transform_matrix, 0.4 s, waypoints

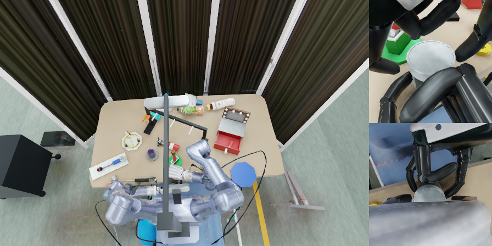R 213 9 59, -2 1 -100, 25 97 1, 65, tips -14 82 142, -25 132 154, -27 73 96, -43 81 86, -57 79 69. L 211 11 24, 77 -45 -46, -51 -86 0, 49, tips 23 81 130, 44 120 146, 37 72 85, 53 78 76, 67 77 62. Camera -114 -38 1331, 48 -2 -88, -6 -100 -1
right matrix: -0.967 0.253 -0.020 0.213 0.252 0.968 0.012 0.009 0.023 0.007 -1.000 0.059; gripper: 0.065; thumb: -0.014 0.082 0.142; index: -0.025 0.132 0.154; middle: -0.027 0.073 0.096; ring: -0.043 0.081 0.086; little: -0.057 0.079 0.069
left matrix: 0.399 -0.505 0.765 0.211 -0.233 -0.863 -0.449 0.011 0.887 0.001 -0.462 0.024; gripper: 0.049; thumb: 0.023 0.081 0.130; index: 0.044 0.120 0.146; middle: 0.037 0.072 0.085; ring: 0.053 0.078 0.076; little: 0.067 0.077 0.062

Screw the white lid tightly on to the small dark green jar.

right matrix: -0.925 -0.380 -0.003 0.218 -0.380 0.925 -0.005 0.004 0.005 -0.004 -1.000 0.059; gripper: 0.073; index: -0.025 0.131 0.154
left matrix: 0.398 -0.505 0.766 0.211 -0.233 -0.863 -0.448 0.011 0.887 0.001 -0.461 0.024; gripper: 0.000; thumb: 0.023 0.080 0.131; index: 0.044 0.119 0.146
